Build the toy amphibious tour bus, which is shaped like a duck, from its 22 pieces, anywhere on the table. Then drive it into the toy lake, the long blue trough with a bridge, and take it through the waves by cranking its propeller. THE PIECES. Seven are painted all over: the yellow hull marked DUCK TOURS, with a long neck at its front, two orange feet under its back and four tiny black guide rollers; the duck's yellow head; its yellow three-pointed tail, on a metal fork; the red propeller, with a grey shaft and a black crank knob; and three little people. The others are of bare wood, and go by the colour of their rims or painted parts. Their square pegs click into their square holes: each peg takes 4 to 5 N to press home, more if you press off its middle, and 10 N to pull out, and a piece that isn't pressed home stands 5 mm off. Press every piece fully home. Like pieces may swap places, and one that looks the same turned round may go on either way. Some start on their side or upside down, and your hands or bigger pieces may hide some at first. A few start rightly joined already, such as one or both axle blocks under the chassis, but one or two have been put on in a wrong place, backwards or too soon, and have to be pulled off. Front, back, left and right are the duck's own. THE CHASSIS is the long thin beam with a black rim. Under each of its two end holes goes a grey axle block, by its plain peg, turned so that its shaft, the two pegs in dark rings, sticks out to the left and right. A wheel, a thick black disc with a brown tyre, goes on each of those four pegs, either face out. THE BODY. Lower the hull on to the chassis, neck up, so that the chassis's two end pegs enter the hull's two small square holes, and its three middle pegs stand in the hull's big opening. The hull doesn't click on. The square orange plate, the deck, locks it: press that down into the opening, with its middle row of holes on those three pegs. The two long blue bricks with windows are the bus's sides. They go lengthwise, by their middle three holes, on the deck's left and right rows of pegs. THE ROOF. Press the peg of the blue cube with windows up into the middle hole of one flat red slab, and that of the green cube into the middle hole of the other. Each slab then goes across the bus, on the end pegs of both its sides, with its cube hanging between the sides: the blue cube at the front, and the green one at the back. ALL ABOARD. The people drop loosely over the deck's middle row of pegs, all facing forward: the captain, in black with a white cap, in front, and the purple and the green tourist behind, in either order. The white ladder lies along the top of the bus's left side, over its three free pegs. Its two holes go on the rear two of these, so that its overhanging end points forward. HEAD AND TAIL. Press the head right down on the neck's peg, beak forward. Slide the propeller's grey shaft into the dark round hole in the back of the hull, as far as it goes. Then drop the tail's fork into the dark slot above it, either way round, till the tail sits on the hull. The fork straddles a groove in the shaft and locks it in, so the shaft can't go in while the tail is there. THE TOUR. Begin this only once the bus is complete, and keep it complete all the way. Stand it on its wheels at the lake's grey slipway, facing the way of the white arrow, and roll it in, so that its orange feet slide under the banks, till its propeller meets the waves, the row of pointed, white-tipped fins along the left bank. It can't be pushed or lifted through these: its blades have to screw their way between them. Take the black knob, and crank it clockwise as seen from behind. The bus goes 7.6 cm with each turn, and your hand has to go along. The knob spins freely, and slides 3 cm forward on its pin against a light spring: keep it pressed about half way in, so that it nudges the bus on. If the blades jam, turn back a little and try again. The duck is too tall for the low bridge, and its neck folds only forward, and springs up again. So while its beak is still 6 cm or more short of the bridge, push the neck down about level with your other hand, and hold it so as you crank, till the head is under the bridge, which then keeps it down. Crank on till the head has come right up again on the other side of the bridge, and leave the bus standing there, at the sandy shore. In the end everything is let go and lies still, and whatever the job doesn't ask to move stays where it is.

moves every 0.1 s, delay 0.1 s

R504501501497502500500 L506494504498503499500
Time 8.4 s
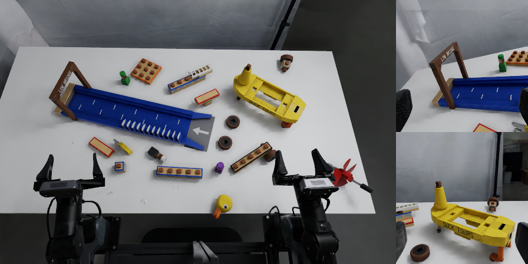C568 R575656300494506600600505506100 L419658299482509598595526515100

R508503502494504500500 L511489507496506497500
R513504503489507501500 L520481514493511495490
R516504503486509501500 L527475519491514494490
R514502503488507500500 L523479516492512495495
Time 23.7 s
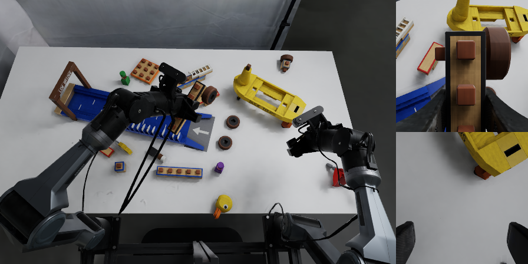C568 R586668318498592539588482545083 L499645334554570547577480440031

R487505508496485496500 L458500490498491500490
R486505508496484495500 L458502487498491500490
R486505507496484495500 L458504487498491500490
R486505507497484495495 L459507485497491500490
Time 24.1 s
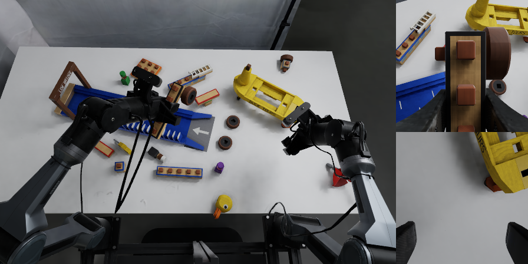C568 R581670321496594535577481560082 L485643331550569552583479448031

R486505506497484496495 L459510483497491501490
R486506506497485496500 L462512482497491501490
R485507507496483496500 L464515480496491501490
R482507507496481495500 L464518479496491501490
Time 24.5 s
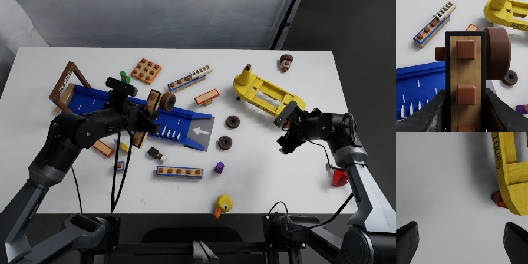C568 R576672324494595531564480574077 L472644325545570556587479456031

R486506505497484496500 L472517483496493501490
R484507505497483495500 L479518486496495501490
R481508506496481495500 L484518488495495500490
R477510506496478494500 L490515492496497500490
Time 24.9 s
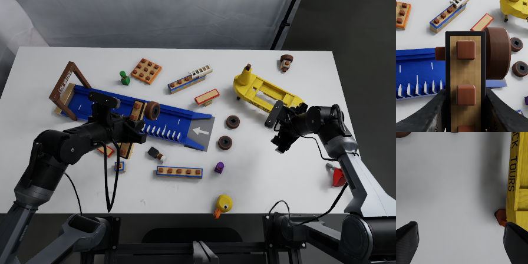C568 R570674326493596526547480586077 L463647319540572557591479464031

R476511506496477494500 L495510496497498500490
R476511505496476494500 L499507498
R476511504496476495500 L500506499
R475512503496476495500 L500506500
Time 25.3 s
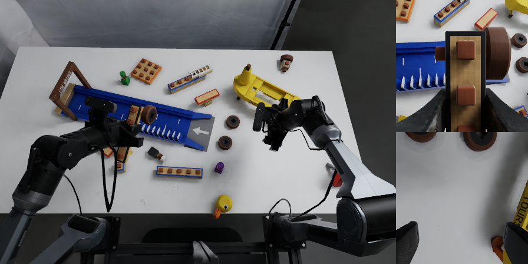C568 R562678329492597521522481596077 L461649317538573557591479465031

R475512502495476494500 L500506500
R474513501496476494500 L500506500
R475513500496476494500 L500506500
R475514499496476495500 L500506500
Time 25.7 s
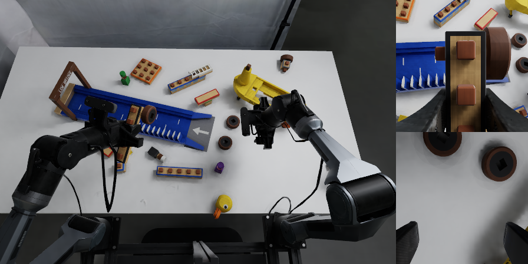C568 R552682331493599514494485599077 L461649317538573557591479465031

R474514498496476495500 L500506500
R474514496496476495500 L500506500
R474514496496476495500 L500506500
R476514495496477495500 L500505500
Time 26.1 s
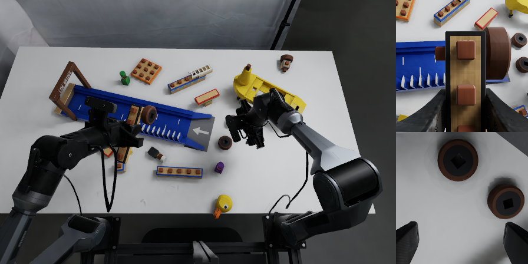C568 R543687331494599509467490594077 L461649317538573557592479466031

R479513494496479495500 L500503501
R484510494497484496500 L500502501
R487508495497487497500
R490506495498489497500
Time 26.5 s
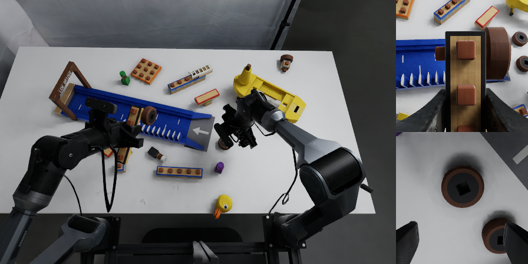C568 R535691329497600504446495584077 L461650317538573556592478466031

R492506495498490497500
R493505495498492497500
R495504496498494498500
R495503496498494498500
